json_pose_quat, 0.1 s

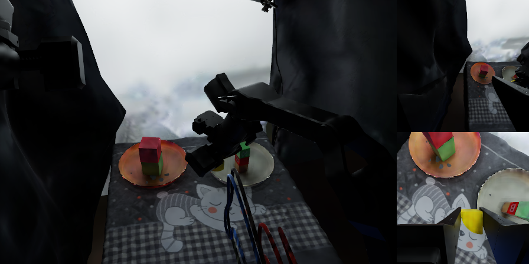R 471 -47 108, 32 23 -92, 58 -82 0, 25. L 347 255 425, 81 0 -59, 0 -100 0, 72. Camera -69 73 624, 78 -12 -61, -15 -99 0
{"right": {"position": [0.471, -0.047, 0.108], "rotation": [0.062, -0.933, -0.296, -0.193], "gripper": 0.025}, "left": {"position": [0.347, 0.255, 0.425], "rotation": [0.000, -0.891, 0.001, -0.453], "gripper": 0.072}}

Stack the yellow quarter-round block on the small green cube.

{"right": {"position": [0.506, -0.124, 0.127], "rotation": [0.035, -0.969, -0.134, -0.207], "gripper": 0.020}, "left": {"rotation": [0.000, -0.891, 0.001, -0.454]}}
